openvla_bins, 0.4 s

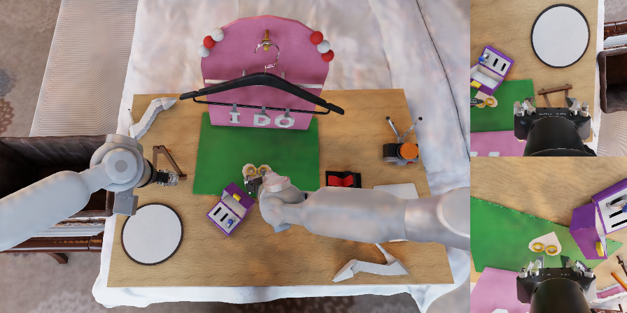R 60 55 1008, -14 -17 97, -96 26 -9, 39. L -202 62 915, 6 15 99, -99 -12 8, 75. Camera 1077, -2 -41 -91

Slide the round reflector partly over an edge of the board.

128 128 128 128 128 128 98 117 147 151 100 125 133 189
